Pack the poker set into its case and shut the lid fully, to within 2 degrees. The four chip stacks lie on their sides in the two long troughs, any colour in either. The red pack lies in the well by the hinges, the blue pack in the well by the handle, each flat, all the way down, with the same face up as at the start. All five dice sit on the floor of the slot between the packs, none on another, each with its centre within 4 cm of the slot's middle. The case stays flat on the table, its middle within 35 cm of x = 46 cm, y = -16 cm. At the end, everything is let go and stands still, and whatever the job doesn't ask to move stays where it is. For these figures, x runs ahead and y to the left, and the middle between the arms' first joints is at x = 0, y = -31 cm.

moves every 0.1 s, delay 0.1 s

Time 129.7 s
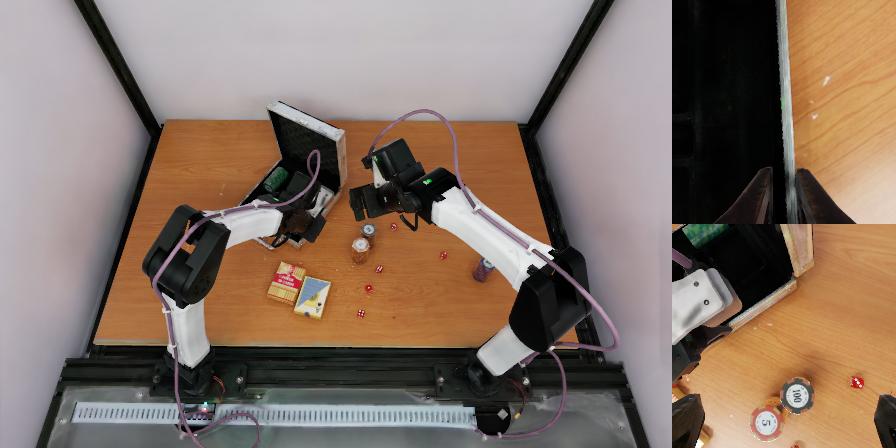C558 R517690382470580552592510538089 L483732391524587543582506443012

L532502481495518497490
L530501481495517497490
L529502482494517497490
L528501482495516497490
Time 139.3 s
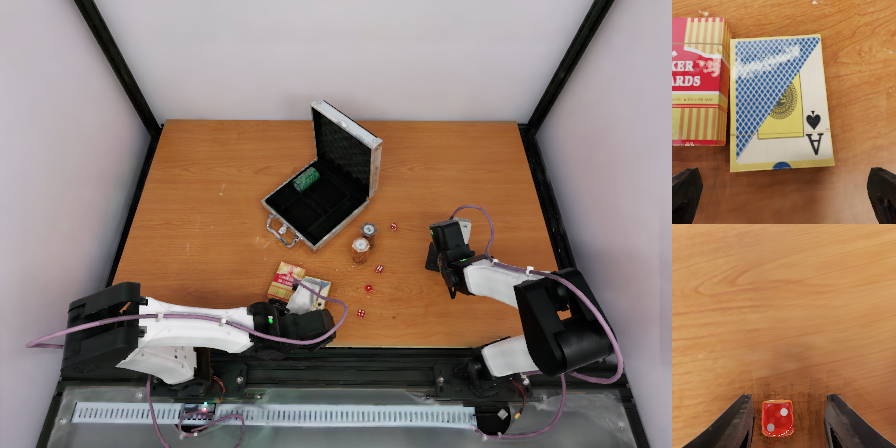C558 R567733370518577561597498475036 L480728330518581556596500470088

R494500502500497501500 L482494516506491500500
R494500501499497501500 L481494516506491500500
R495500501499497501500 L481493516506491500500
R495499501500496501500 L482493516506492500500
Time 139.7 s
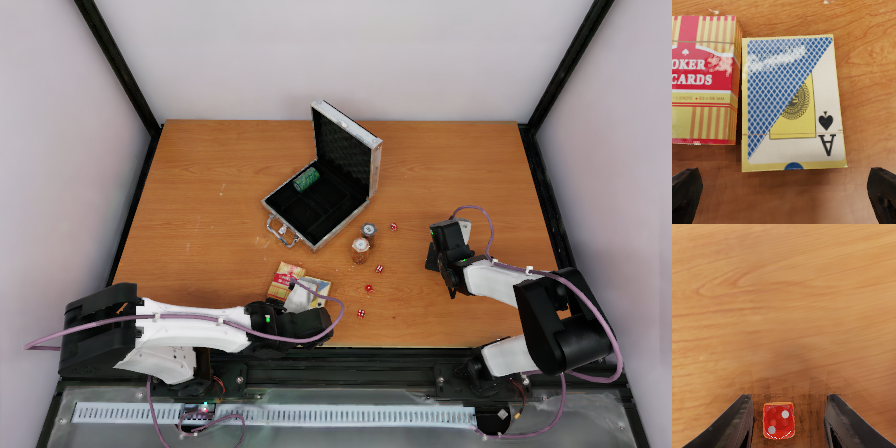C558 R567733371518577561597498475036 L478728331517581556596500472088

R494499501500496501500 L482494515506492500500
R494499501500497501500 L481494515506492500500
R495499501500497501500 L482494515506493500500
R495499501499497501500 L482494515506493500500
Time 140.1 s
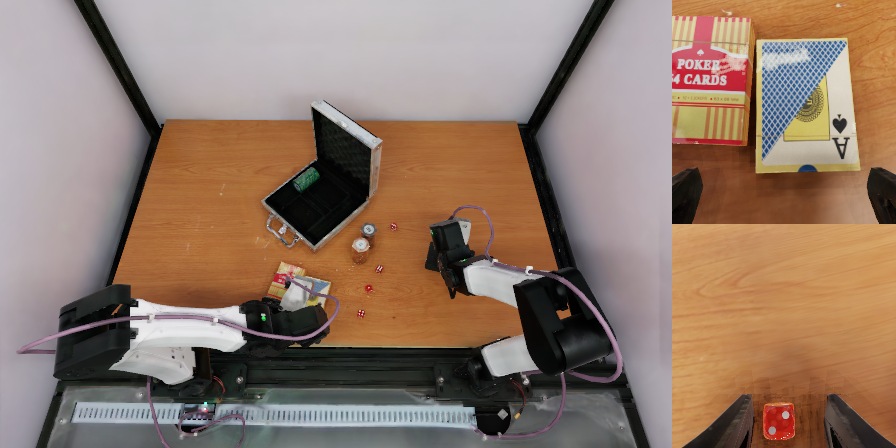C558 R567733371518577561597498475036 L476728332516581557597499474088

R495499501499497501500 L482494515506493501500
R495499501499497501500 L483495514505493501500
R494499501499497501500 L484494514505493501500
R495499501500497501500 L482495513505493501500
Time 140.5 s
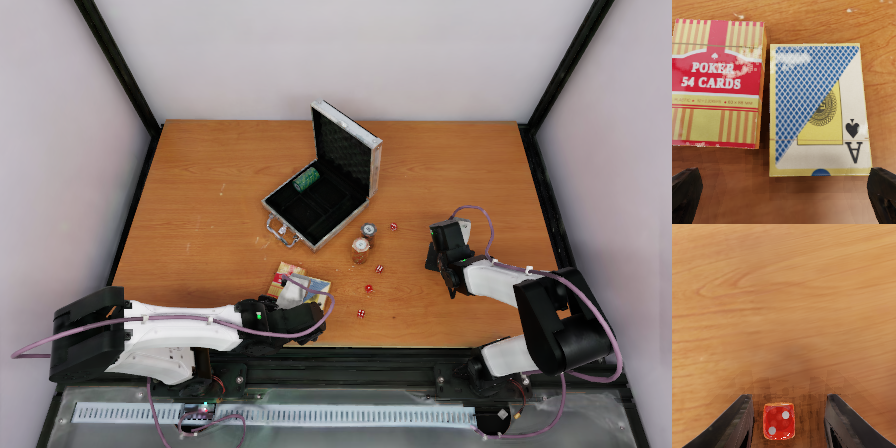C558 R567733371518577561597498475036 L474728333515581557597499475088

R495499501499497501500 L482495513505493501500
R495499501500497501500 L481496512505493501500
R495499501500497501500 L482496513505493501500
R495499501499497501500 L482496512505493501500
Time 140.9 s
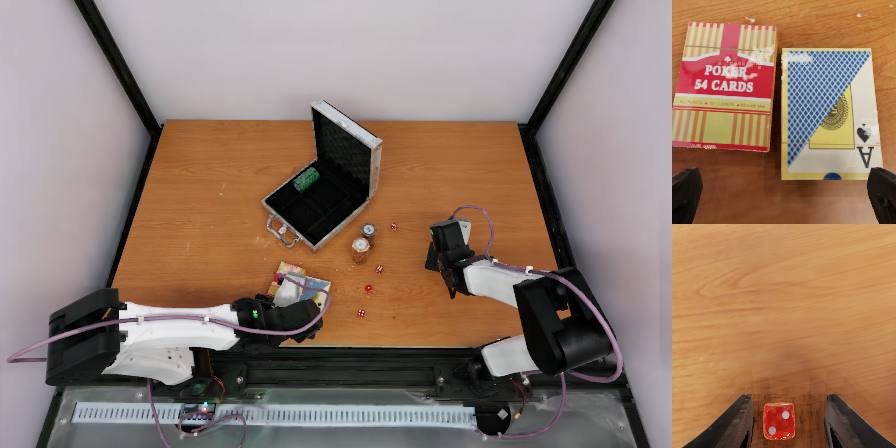C558 R567733371518577561597498475036 L473728334515580558597499476088

R495499501499497501500 L482496513505493501500
R495499501500497501500 L482496512505493501500
R495499501500497501500 L481496513504493501500
R495499501499497501500 L482496512504493501500
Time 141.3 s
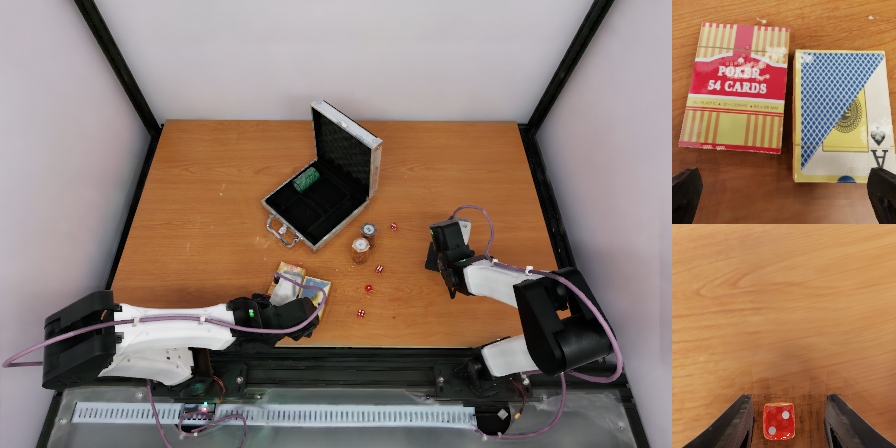C558 R567733371518577561597498475036 L471728335514580558597499478088

R495499501499497501500 L482496512504493501500
R495499501499497501500 L483497510504493501500
R495499501500497501500 L482498510504493501500
R495499501500497501500 L482497510504493501500
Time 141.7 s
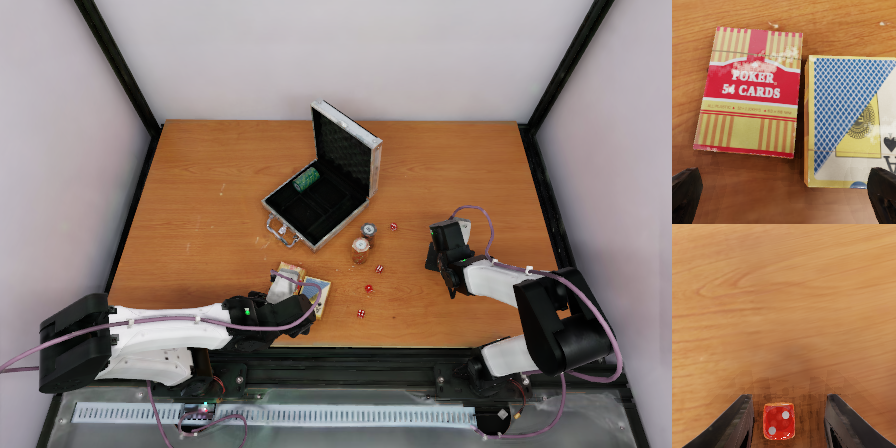C558 R567733371517577561597498475036 L469727336513580559598499479088

R495499501500497501500 L482497511504493501500
R495499501 L482497511504493501500
R496499501 L482497511503494501500
R496499501 L482498510503494501500
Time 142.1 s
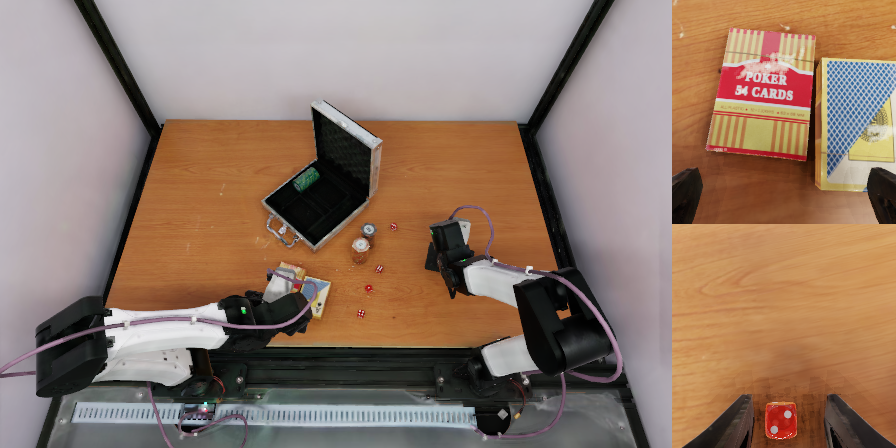C558 R566733371517577561597498476036 L467727337512580559598499481088

R496499501 L483497510503494501500
R496499501 L483498509503494501500
R496499501 L483499509503494501500
R497499501 L482499509503494501500
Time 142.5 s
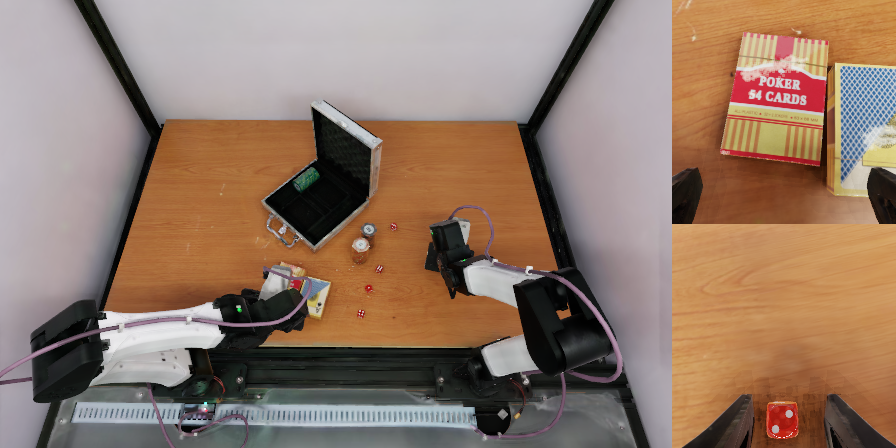C558 R566733371516577561597498476036 L465727338511579560598500482088

R497498501 L483498508503494501500
R498498501 L484498508503494501500
R498498501 L484498508503494501500
R499498501 L482499509503493501500
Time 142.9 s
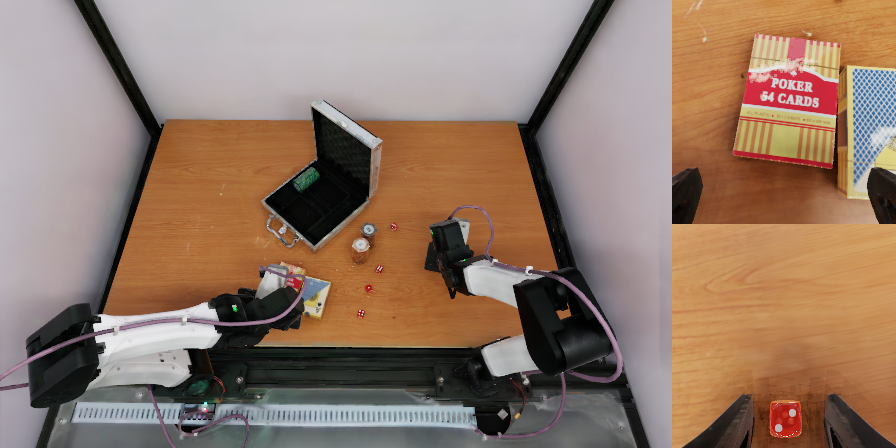C558 R566733371515578561597499477036 L463727338511579560599500483088

R499498501 L482499509502493501500
R499498501 L482499508502494501500
R499498501 L485498507502494501500
R499498501 L487499506503495501500
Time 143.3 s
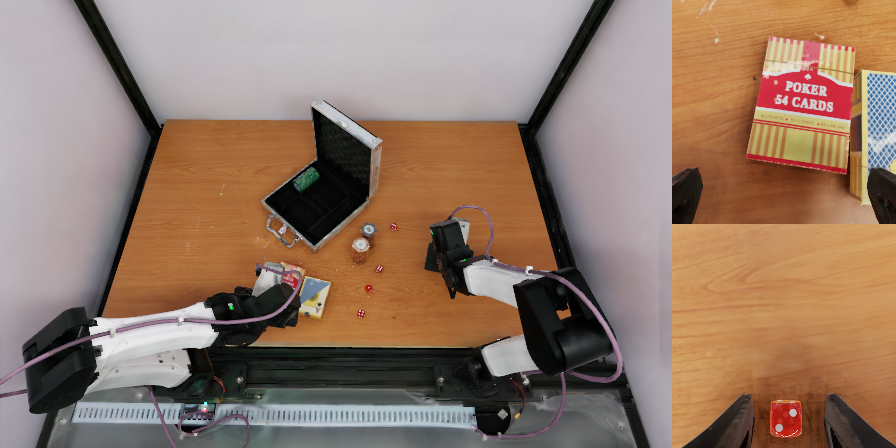C558 R566733371515578561597499477036 L461727339510579560599499485088

R499498501 L488499505503495501500
R499498501 L489499506503495501500
R499498501 L489498506503495501500
R499498501 L490498506503495500500
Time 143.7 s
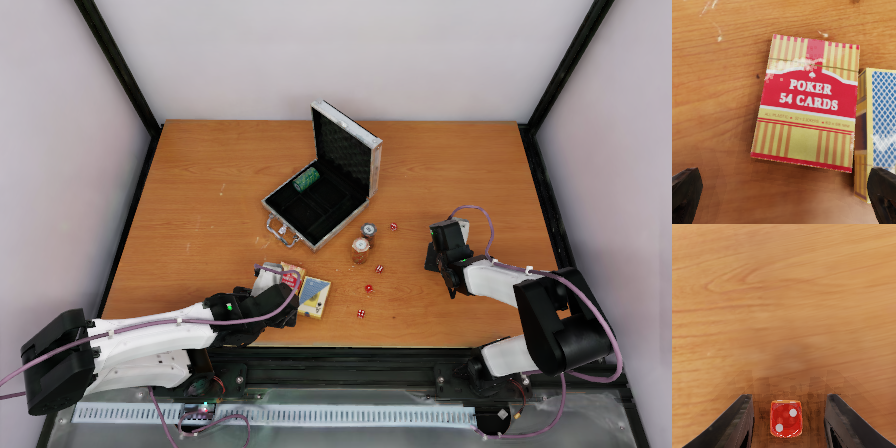C558 R566733371515578561597499477036 L461727339509579560599500485088

R500498501 L490498506503495500500
R500498501 L490498506503495500500
R500498501 L490498506503495500500
R499498501 L490498506503494500500
R500498501 L490498506503494500500
L490498506503494500500
R500498501 L490498507503494500500
R499498501 L490498507503494500500
R499498501 L490498506503495500500
R500498501 L492498505503495500500
R500498501 L492498505503495500500
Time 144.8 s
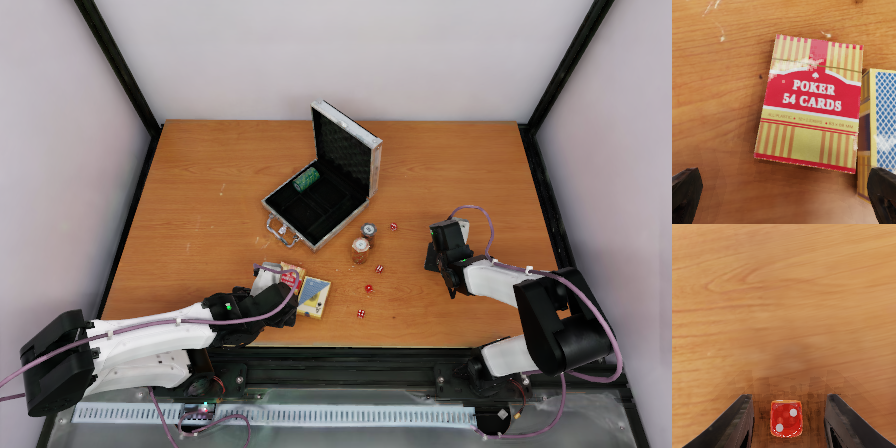C558 R566733371515578561597499477036 L460727339509579560599500485088

R500498501 L492498506503495501500
R500498501 L492498505503495501500
R500498501 L492498505503495501500
R500498501 L492498506503495501500
R500498501 L492498506503496501500
R500498501 L492498505503496501500
R500498501 L492498505503495501500
R499498501 L492498506503495501500
R500498501 L490498506503495501500
L488498507503495501500
R500498501 L487498508503494501500
R499498501 L486498508503494501500
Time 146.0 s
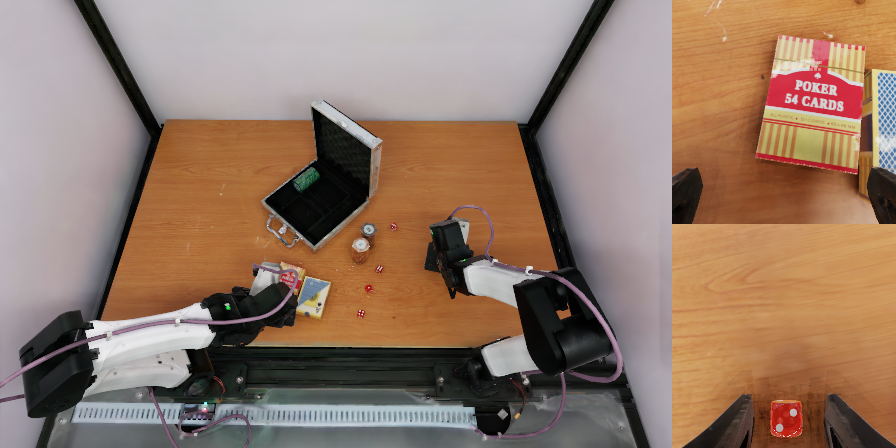C558 R566733371515578561597499477036 L459727340509579560599500486088

R499498501 L486498507502495501500
R500498501 L486498507502496501500
R500498501 L486498506502496501500
R500498501 L487499505502496501500
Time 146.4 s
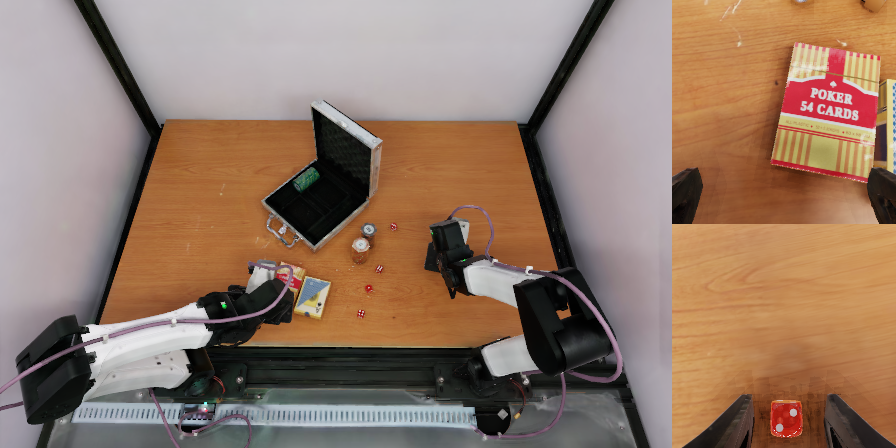C558 R566733371515578561597499477036 L457727341507579561599499489088

R500498501 L487500505501496501500
R500498501 L487501505501496501500
L486501505501496501500
R500498501 L487501504501497501500
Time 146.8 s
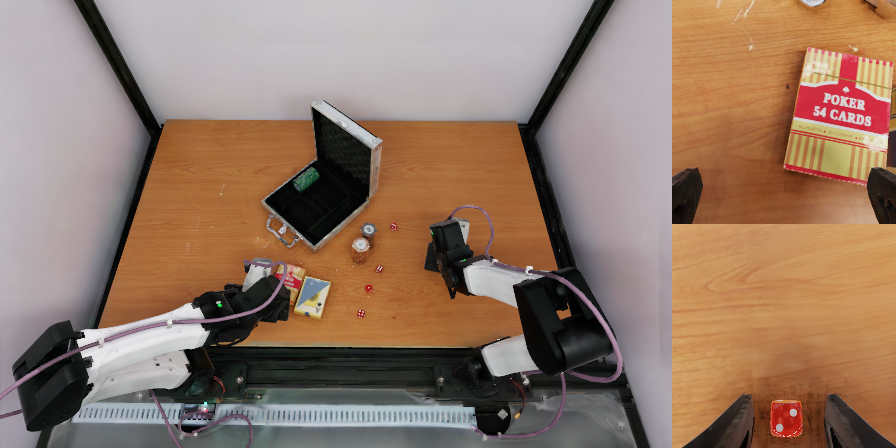C558 R566733371515578561597499477036 L455727342507579561600499490088

R500498501 L488500505501497501500
L488500505501497501500
L488500505501497501500
L488500504502497501500
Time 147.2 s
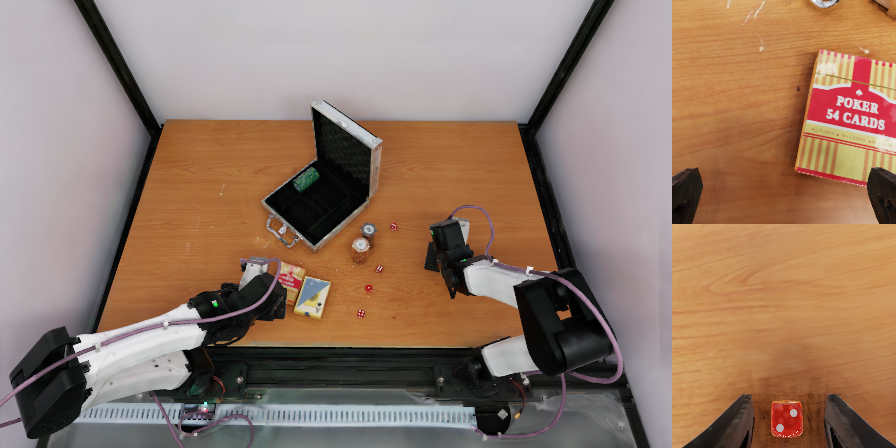C558 R566733371515577561597499477036 L453727343506579561600499491088

L488500504502496501500
L489500505502496501500
L488500505501496501500
L487500505501496501500
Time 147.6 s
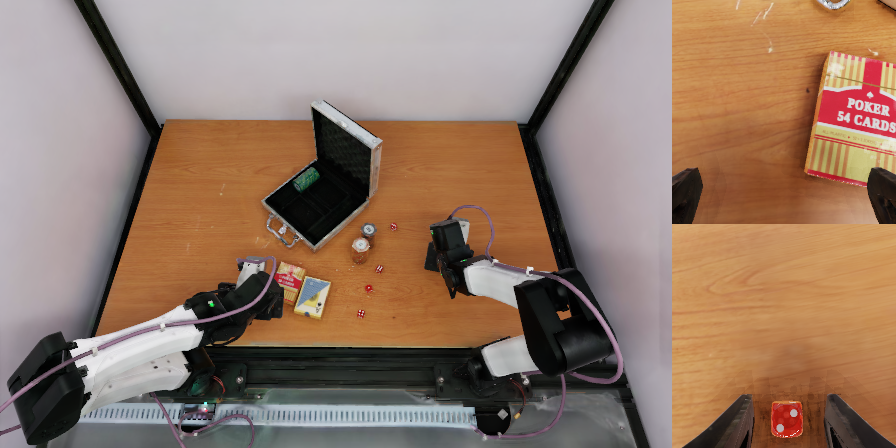C558 R566733371515577562597499477036 L452727343505579562600500492088

L488499505501496501500
L488500504501497501500
L488500504501497501500
L488501504501497501500
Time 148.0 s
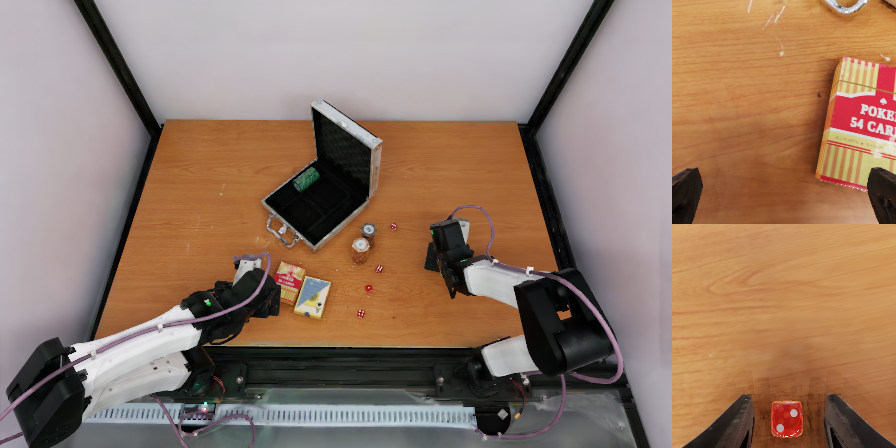C558 R566733371515577562597499477036 L450727344504579562600500494088

L488500504501497501500
L489501504501497501500
L488500504501496501500
L488500504501496501500
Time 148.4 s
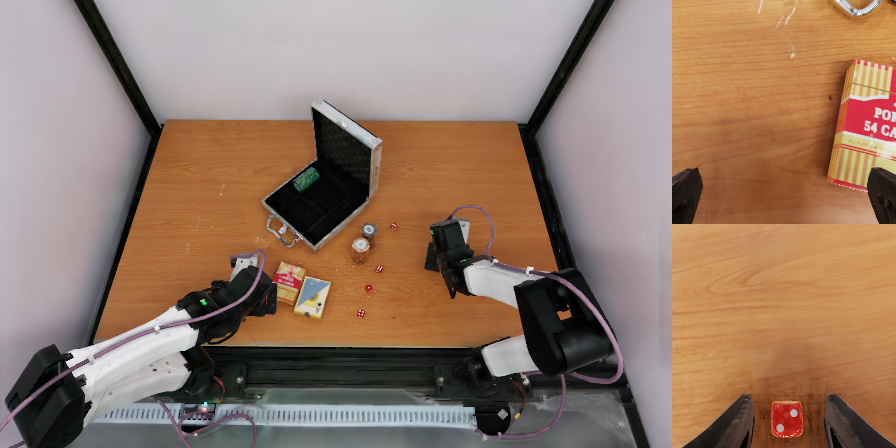C558 R566733371515577562597499477036 L448727345503579562600500495088

L489500505501496500500
L488500504501497501500
L489501504501497501500
L489500504502497500500
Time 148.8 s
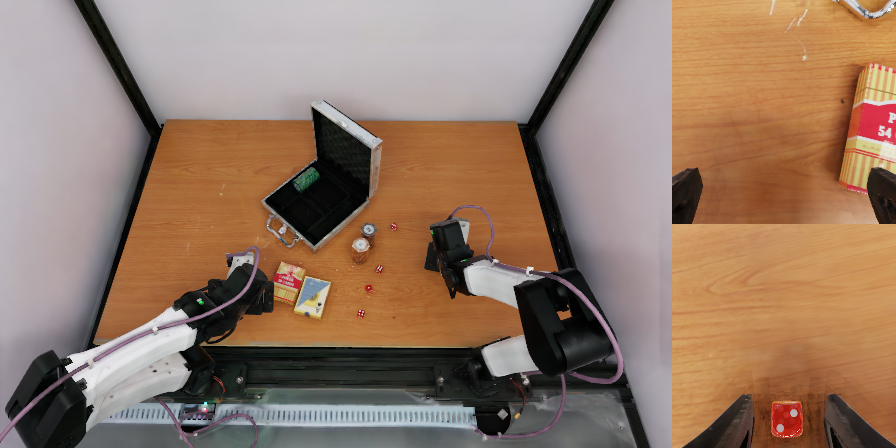C558 R566733371515577562597499477036 L446727346502579562600500497088

L489500504501497500500
L489500505502497500500
L490499505502497500500
L491500505502497500500
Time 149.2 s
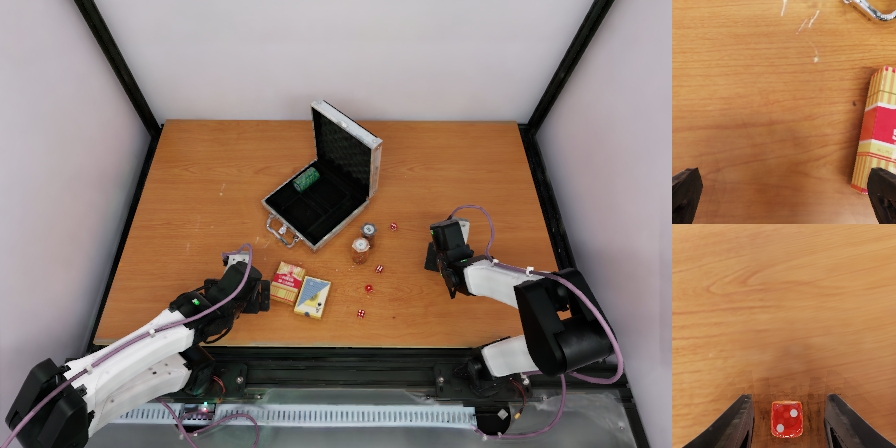C558 R566733371515577562597499477036 L443727346501579561600500498088

L491499506502497500500
L491498506502496500500
L491498506502496500500
L491498506502497500500
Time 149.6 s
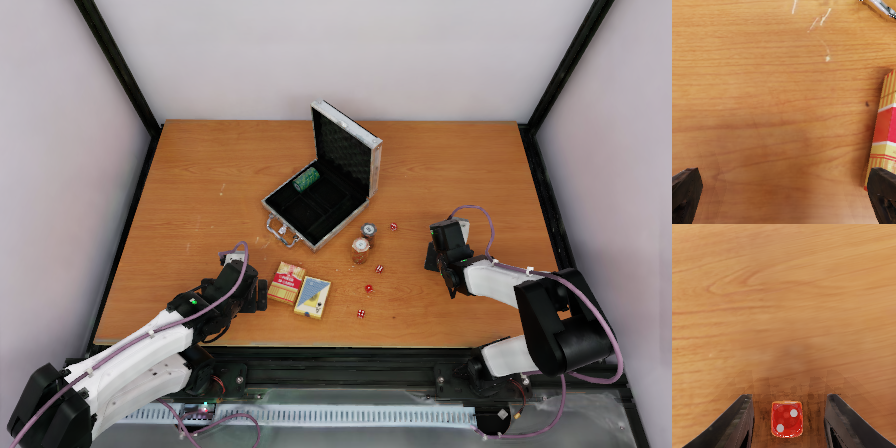C558 R566733371515577562597499477036 L442728346500579561600501499088

L491498507503497499500
L491497507503497499500
L491497507503497499500
L492497507503497499500
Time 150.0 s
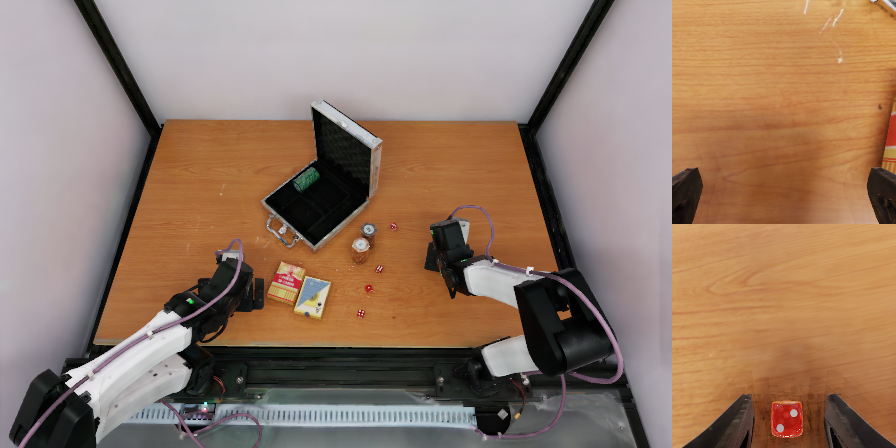C558 R566733371515577562597499477036 L439728347499580560600501501088

L492497507503497499500
L492497507503497499500
L492497508503497499500
L492497508504497499500
